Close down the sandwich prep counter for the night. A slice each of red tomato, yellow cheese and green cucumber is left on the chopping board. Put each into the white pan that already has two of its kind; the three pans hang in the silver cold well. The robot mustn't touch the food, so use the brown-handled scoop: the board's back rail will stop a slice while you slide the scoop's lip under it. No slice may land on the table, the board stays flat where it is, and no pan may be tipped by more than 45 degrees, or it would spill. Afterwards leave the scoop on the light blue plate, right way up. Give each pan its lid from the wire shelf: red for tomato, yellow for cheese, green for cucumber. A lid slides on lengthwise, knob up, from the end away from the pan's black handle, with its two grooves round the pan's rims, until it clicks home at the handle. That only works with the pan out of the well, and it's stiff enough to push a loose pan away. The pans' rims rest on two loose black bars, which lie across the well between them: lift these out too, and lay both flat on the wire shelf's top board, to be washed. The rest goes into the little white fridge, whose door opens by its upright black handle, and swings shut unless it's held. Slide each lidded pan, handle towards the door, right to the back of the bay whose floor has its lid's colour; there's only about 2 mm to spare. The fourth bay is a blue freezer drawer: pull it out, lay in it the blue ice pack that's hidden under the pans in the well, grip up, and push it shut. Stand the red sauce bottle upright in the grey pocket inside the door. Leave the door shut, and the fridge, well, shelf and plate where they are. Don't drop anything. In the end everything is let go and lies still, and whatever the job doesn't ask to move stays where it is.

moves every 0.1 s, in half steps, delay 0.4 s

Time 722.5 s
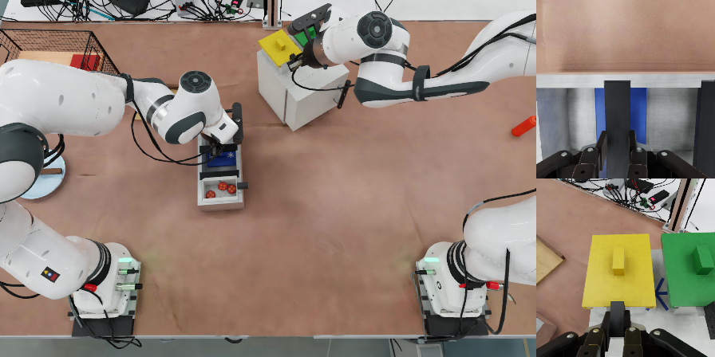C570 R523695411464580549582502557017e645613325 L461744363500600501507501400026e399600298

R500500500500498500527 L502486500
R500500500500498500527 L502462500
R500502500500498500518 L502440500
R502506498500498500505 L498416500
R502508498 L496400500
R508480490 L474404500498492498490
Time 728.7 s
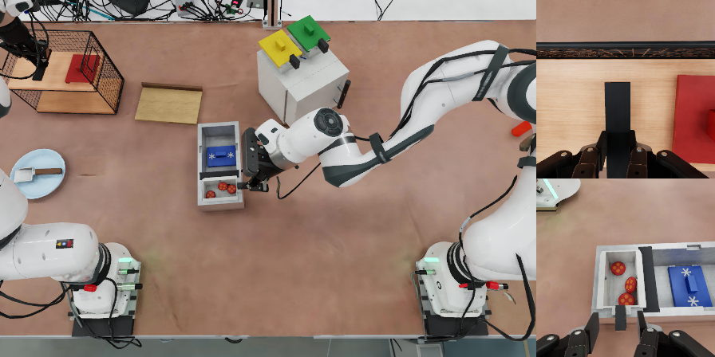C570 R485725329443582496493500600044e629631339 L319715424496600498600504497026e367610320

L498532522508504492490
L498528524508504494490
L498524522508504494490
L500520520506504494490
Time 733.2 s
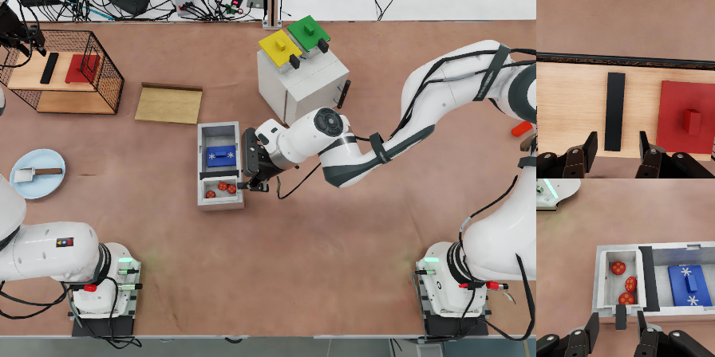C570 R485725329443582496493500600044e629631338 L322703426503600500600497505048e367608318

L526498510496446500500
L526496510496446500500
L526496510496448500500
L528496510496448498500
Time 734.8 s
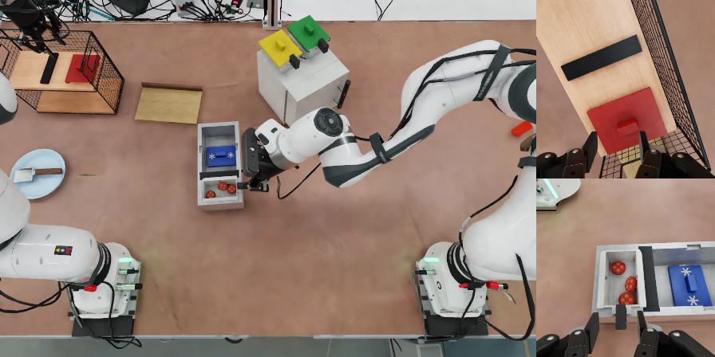C570 R485725329443582496493500600044e629631338 L342700426510599497538499593048e373607317

L518498504500468500500
L514498504500474500500
L508500506502484500500
L502500508502492502500
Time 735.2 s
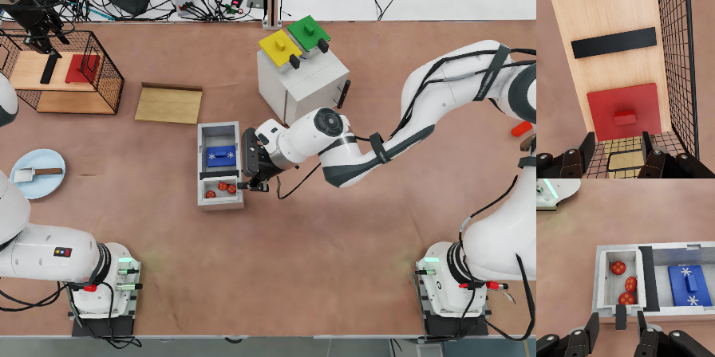C570 R485725329443582496493500600044e629631338 L345700425512599497518501598053e374606316

L500502508
L498502510
L498502510
L498502510
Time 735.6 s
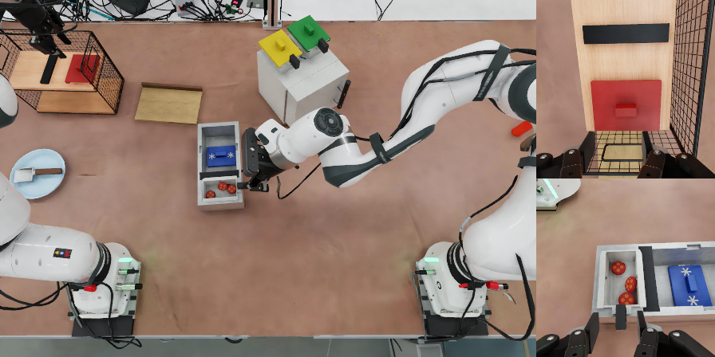C570 R485725329443582496493500600044e629631338 L348699425513599497506502600053e374606315

L498502508
L498502506
L498502504
hold
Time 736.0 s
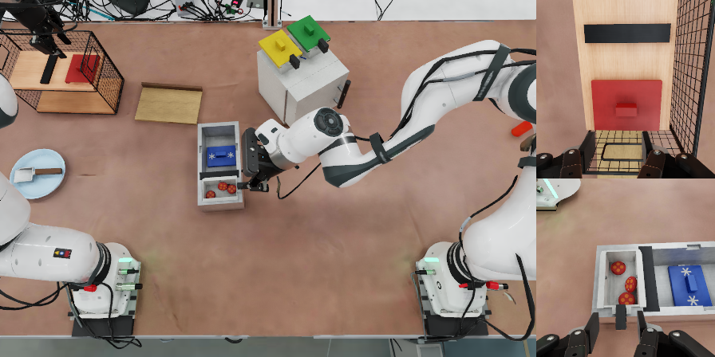C570 R485725329443582496493500600044e629631338 L348699425513599497505502600053e375606315

hold
hold
L496528500
L496552500
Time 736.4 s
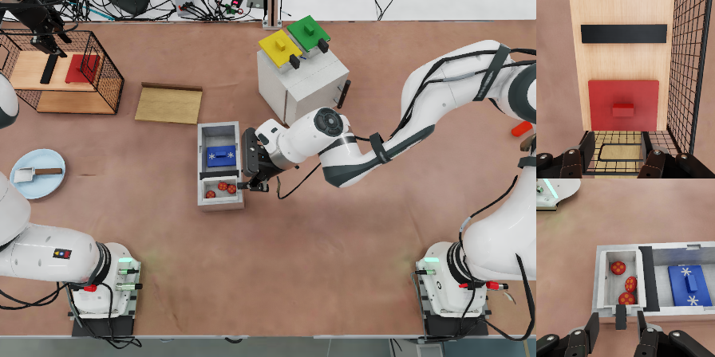C570 R485725329443582496493500600044e629631338 L348699426512599499504501600053e375606315

L496552500
L498558502
L500556504
L500554506
L502540506
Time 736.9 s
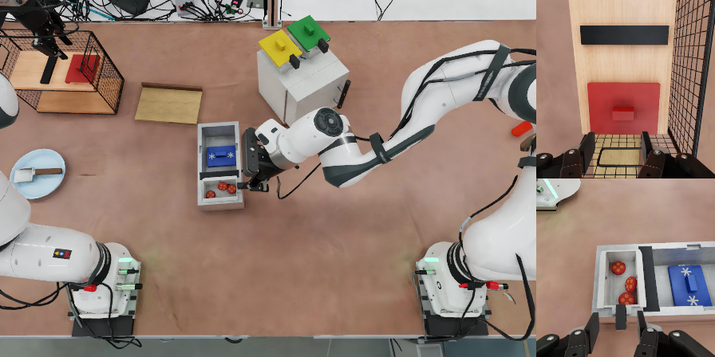C570 R485725329443582496493500600044e629631338 L347702425512599499504501600053e375606315

L504534508502506496500
L504530508502506496500
L504528508502506496500
L504524508502506496500
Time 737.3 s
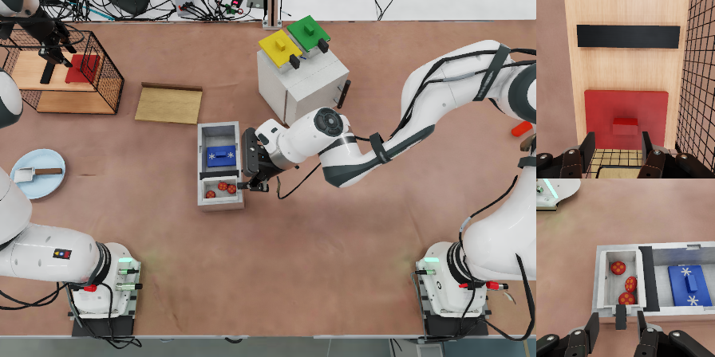C570 R485725329443582496493500600044e629631338 L347710425511599498503502600053e375607317

L506524508502506496500
L506524508500506496500
L506524508500506496500
L506526510500506496500
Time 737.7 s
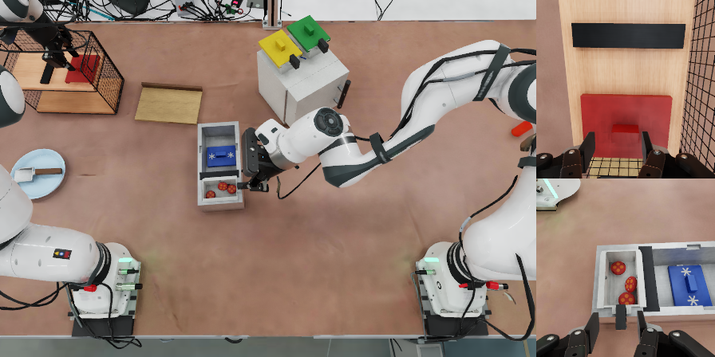C570 R485725329443582496493500600044e629631338 L346714424511599498503501600053e375608318

L504520510502504496500
L504516510
L504510508502504496500
L504508508502506496500
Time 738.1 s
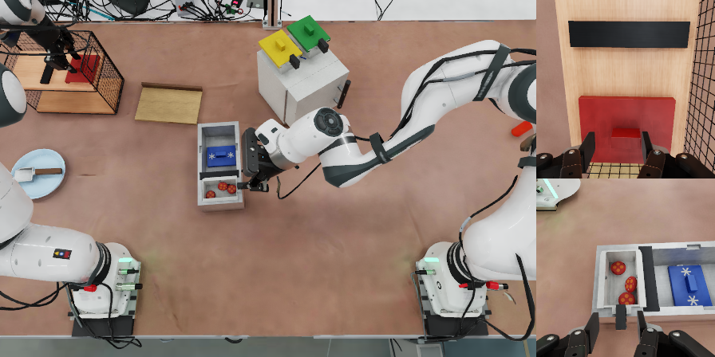C570 R485725329443582496493500600044e629631338 L347716424511599498503502600053e375608319

L504506508502506496500
L504506508
L500506506
L498504504
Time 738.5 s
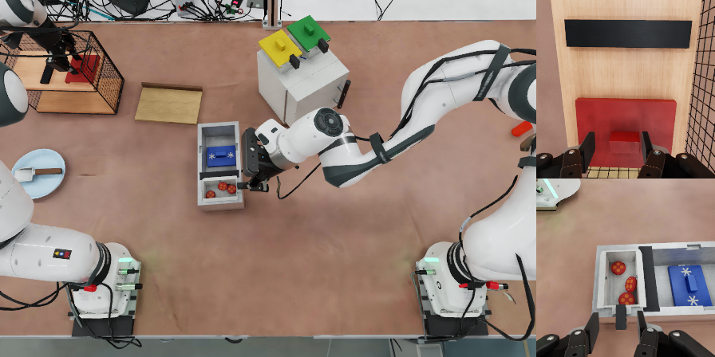C570 R485724329443582496493500600044e629631338 L347717425511599498503501600053e375609320

L498500504
L498498504
L500496504
L500496504
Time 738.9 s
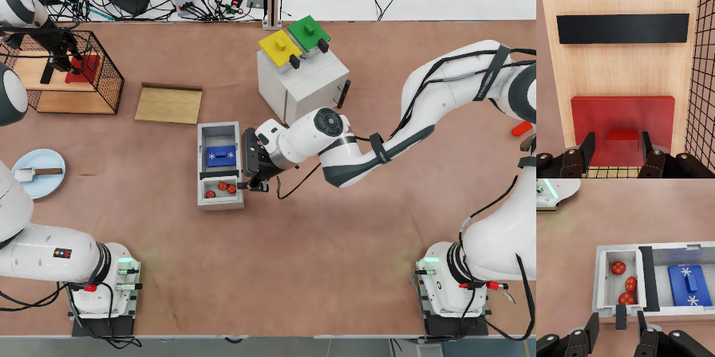C570 R485724329443582496493500600044e629631338 L347718425513599499505501600053e375609320

hold
hold
hold
hold
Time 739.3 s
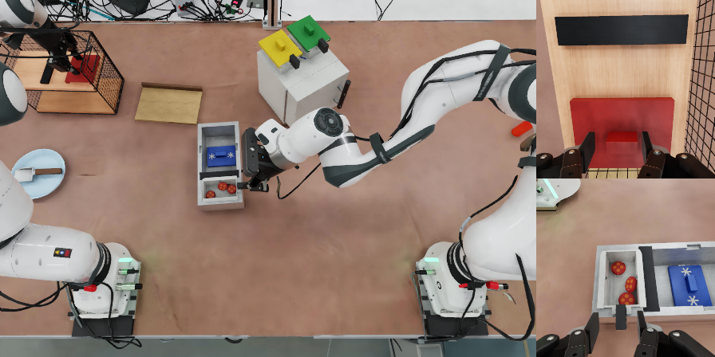C570 R485724329443582496493500600044e629631338 L347718425513599499506500600053e375609320

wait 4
R498524500500500500494 L500500498498500500460
R494546500500500500494 L500500498498500500460
R490564500502500502492 L500500498498498500460
R482572498 L500500498500498500467
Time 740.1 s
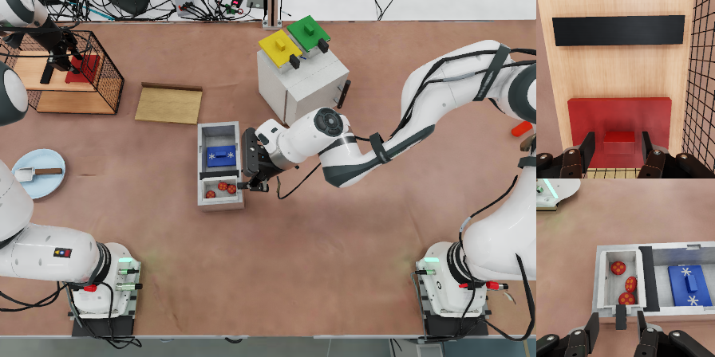C570 R485724329443582496493500600044e629631338 L347718426513599499506500600053e375609320

R474562494 L500500498500498502467
R470550496 L500500498500498502467
R466540498 L500490498
R466538500 L500480498
